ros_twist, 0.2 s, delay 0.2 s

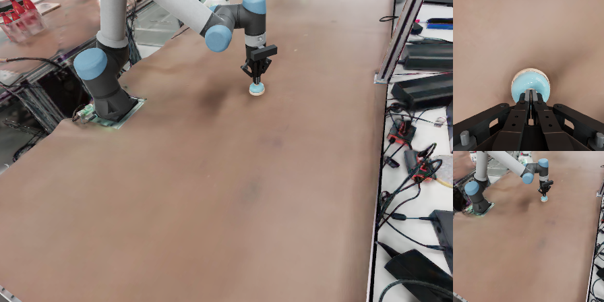R 527 298 56, 0 0 -100, -68 -73 0, 1. Camera 849 -543 636, -35 57 -74, 90 42 -11

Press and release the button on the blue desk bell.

twist: {linear: {x: 0.001, y: 0.000, z: 0.059}, angular: {x: 0.00, y: -0.01, z: 0.00}}
gripper: {position: 0.000}
